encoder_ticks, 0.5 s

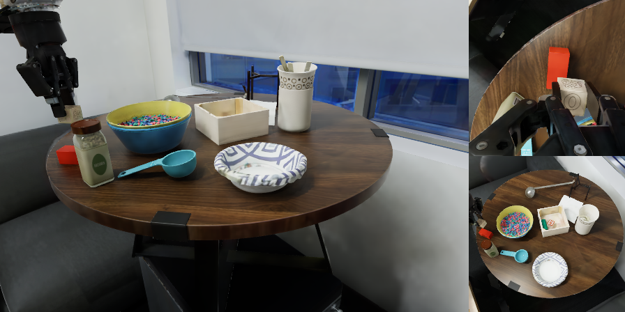R joints -3 -32 31 -155 10 125 67, 331 144 105, 2 -12 -99, 77 64 -7, 30. Camera 152 -479 258, 65 64 -42, 69 -72 -3
2010,1684,2395,290,2166,3465,2809,30

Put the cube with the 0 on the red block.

1994,1730,2429,238,2160,3557,2859,0
